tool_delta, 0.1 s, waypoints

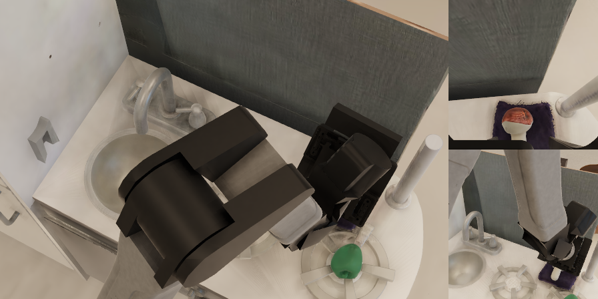R 167 903 357, 39 68 62, 85 0 -53, 65. Camera 971, 0 91 42, 100 0 0

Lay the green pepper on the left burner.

R494508458501504499502
